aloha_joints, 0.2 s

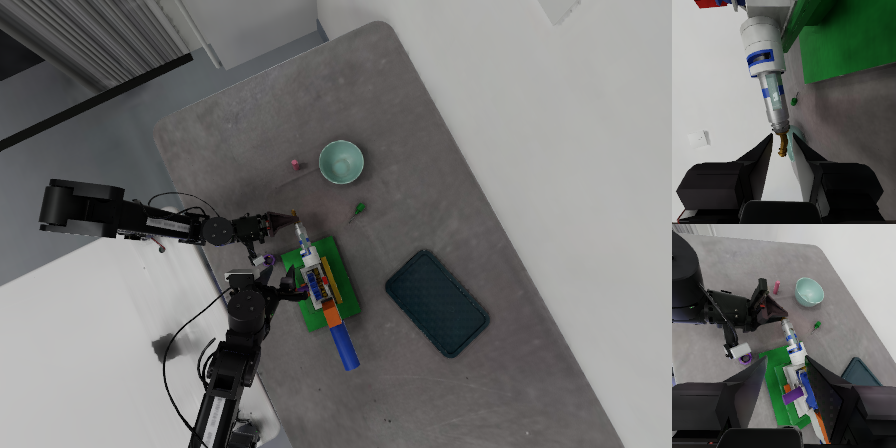R joints 50 89 72 -28 3 -21, 295 21 186, 49 47 -73, 85 -44 29, 49. L joints -34 97 22 62 -18 94, 364 126 96, 93 -24 -26, -21 20 -96, 24. Camera 413 -17 936, 5 10 -99, 88 -47 0
[-0.601, 1.697, 0.377, 1.081, -0.313, 1.633, 0.28, 0.872, 1.546, 1.253, -0.496, 0.046, -0.359, 0.57]

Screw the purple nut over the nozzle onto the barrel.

[-0.598, 1.696, 0.376, 1.079, -0.327, 1.633, 0.28, 0.872, 1.546, 1.253, -0.496, 0.046, -0.359, 0.58]
